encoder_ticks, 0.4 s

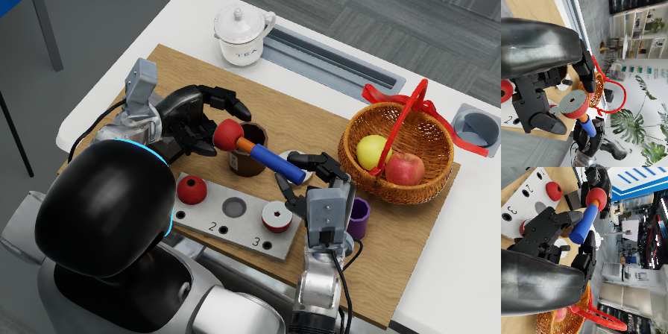R joints -5 -22 9 -19 22 21 -6, 305 -55 220, 18 98 -9, 96 -16 21, 21, tips 13 73 133, 9 99 126, -39 46 65. L joints -23 19 -1 4 -23 27 -26, 323 52 227, -21 -97 8, -98 21 -3, 67, tips -5 -45 125, -1 -124 127, -41 -44 58. Camera -313 -317 1216, 50 26 -83, 46 -89 0
1987,1800,2145,1830,2302,2287,1983,21,13,73,133,9,99,126,-39,46,65,1781,2265,2041,2090,1792,2360,1755,67,-5,-45,125,-1,-124,127,-41,-44,58

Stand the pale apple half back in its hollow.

1987,1800,2145,1830,2302,2287,1983,0,13,73,133,9,99,126,-39,46,65,1789,2265,2039,2077,1796,2371,1763,72,-4,-45,125,-1,-124,127,-41,-44,58
